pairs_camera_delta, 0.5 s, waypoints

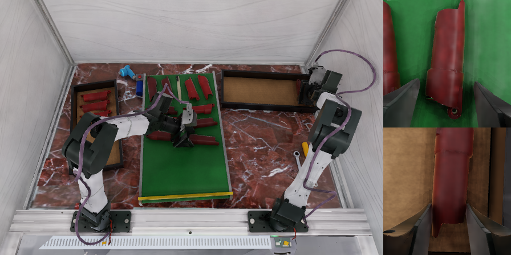R 496 -132 1156, 2 -30 95, 100 1 -2, 37. L 2 38 1013, 87 29 39, -5 85 -52, 58. Camera 952, 1 -51 -86

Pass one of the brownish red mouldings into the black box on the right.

R: position x=+0 y=+0 z=+0 rotation rx=+0.1 ry=+0.0 rz=+0.0 grip=+13 | L: position x=+0 y=+1 z=+1 rotation rx=-0.1 ry=-0.1 rz=+0.0 grip=-40
